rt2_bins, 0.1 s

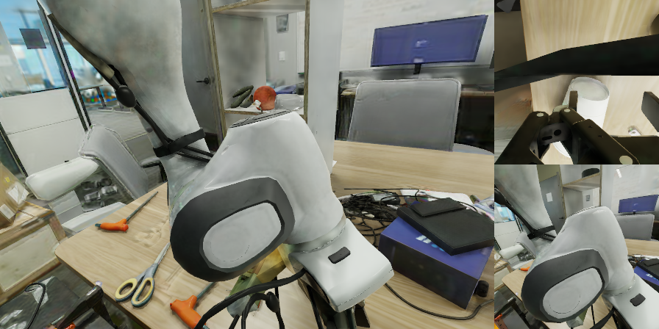R 362 -330 103, 8 -34 -94, 99 12 4, 64. Camera 125 -341 486, 73 54 -42, 56 -82 -8

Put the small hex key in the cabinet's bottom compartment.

0 129 137 127 127 127 133 141
